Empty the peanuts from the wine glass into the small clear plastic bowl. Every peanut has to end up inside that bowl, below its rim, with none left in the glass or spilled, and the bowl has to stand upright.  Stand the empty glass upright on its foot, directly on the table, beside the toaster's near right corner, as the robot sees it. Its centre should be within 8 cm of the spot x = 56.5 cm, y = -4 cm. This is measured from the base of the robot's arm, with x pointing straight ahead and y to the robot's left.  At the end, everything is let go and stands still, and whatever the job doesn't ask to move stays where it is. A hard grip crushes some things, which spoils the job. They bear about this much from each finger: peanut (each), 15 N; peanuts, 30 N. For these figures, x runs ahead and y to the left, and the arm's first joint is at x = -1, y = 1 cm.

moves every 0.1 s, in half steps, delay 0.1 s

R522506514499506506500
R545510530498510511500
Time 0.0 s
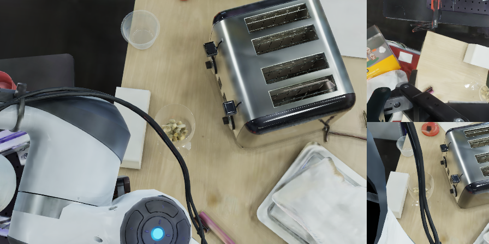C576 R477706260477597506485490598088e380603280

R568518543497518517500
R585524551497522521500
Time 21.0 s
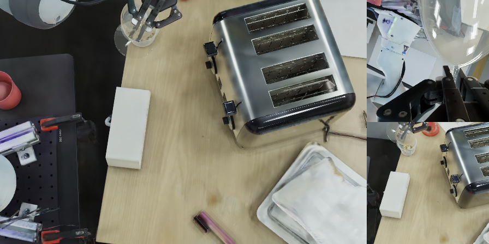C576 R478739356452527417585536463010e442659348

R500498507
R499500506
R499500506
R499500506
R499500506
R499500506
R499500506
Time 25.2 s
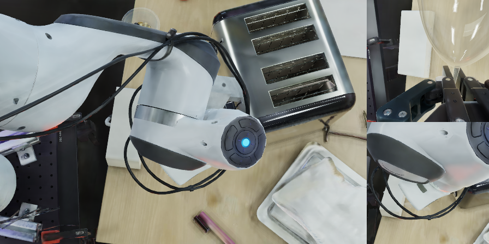C576 R501743307475592530596527497010e424607292

R543532464547508483490
R545532467548508485490
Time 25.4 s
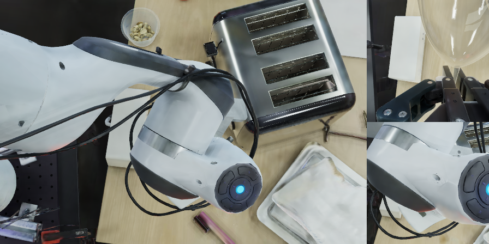C576 R504744304481588543598522498010e426608290

R548532470547506488490
R550532471547506488490
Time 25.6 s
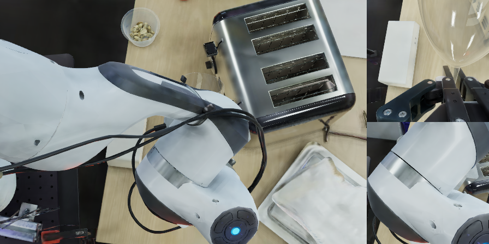C576 R507745302486583554598517499010e431610290

R551532475548506489490
R550534478550506488490
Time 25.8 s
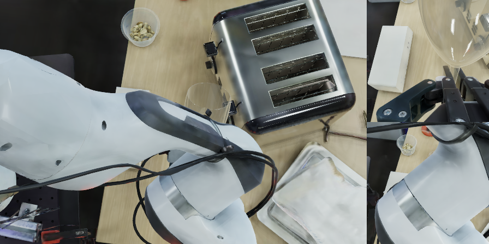C576 R511747299490576564599513499010e437613288

R551536483551506490490
R548538485551508490490
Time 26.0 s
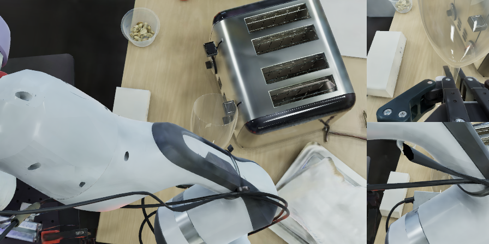C576 R515748297494567574600509500010e444617286

R547540488551508490490
R552544487551506490490
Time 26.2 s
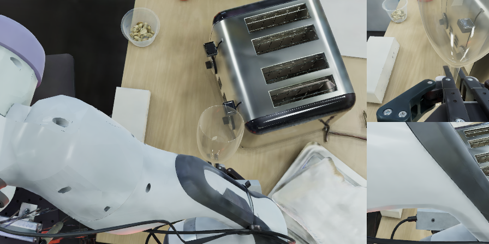C576 R519749296498557582600506499010e450623283

R557546488551506490490
R564560488542504494490
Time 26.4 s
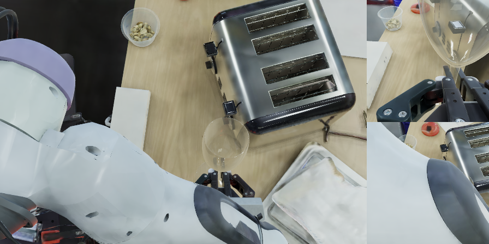C576 R522752294501546589600502498010e456629278

R569570487532504498490
R558566493520502501490
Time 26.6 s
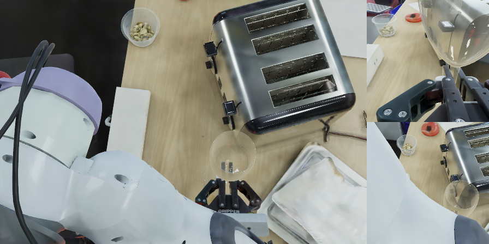C576 R527755292504537593600499496010e462637274

R548566499512500504490
R536560503508500504490
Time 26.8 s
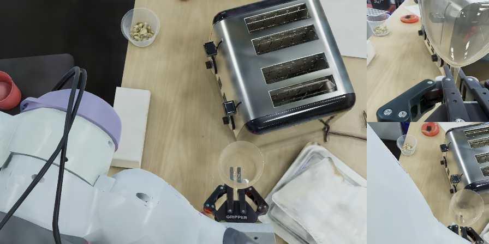C576 R531761291505533594600498496010e466645271

R529554504505500504490
R519540504505502504490
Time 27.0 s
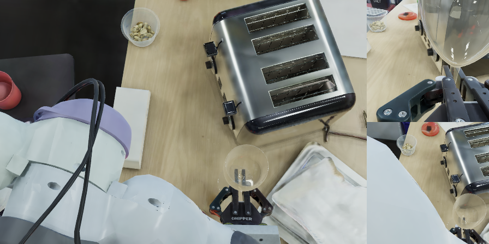C576 R534765291504532595600498496010e469650270

R512534504503502505490
R507528503504502507490
